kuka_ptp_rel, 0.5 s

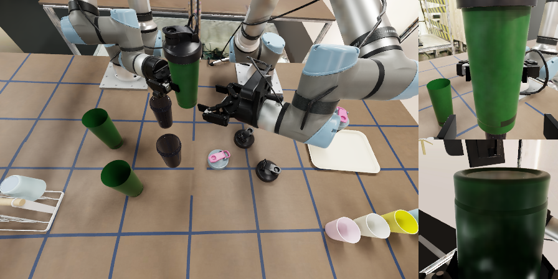R joints 96 -103 137 -56 47 15, 420 -15 351, 62 74 26, -77 64 0, 75. L joints -89 -113 -78 -141 39 158, 456 39 328, -55 -79 -27, -82 57 -1, 88. Camera 819 15 709, -50 7 -86, 2 100 6

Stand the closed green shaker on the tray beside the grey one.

R: GRIP(34.8)
L: PTP_REL {A1 -6.07, A2 3.45, A3 -8.77, A4 10.49, A5 -4.87, A6 -6.69}
L: GRIP(87.5)
